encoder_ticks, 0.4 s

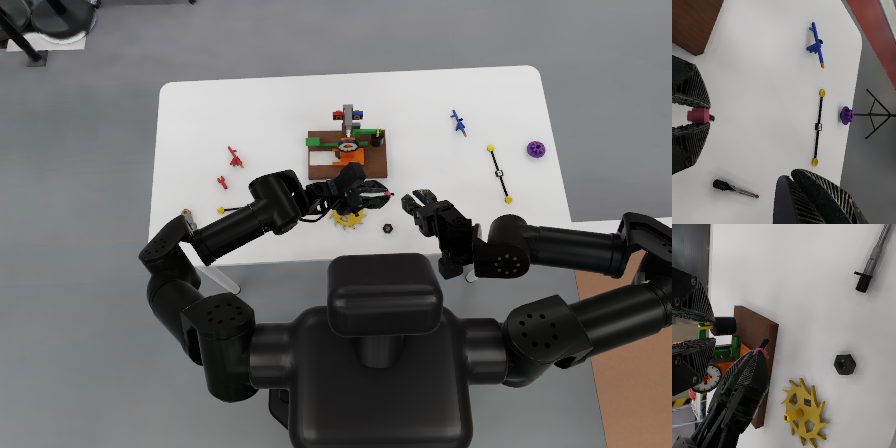R joints -77 -74 105 -145 82 -9 56, 389 -131 175, 67 25 -69, -31 95 4, 15. L joints -45 41 -69 -110 47 33 -10, 422 -75 96, 26 -78 -57, -94 -34 3, 13. Camera -24 57 1250, 30 0 -95, -2 -100 -1
1171,1211,3239,397,2979,1944,2681,15,1533,2517,1268,800,2585,2428,1931,13

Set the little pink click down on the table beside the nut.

1143,1193,3185,447,2667,2011,2656,15,1580,2446,1222,945,2488,2304,1913,0
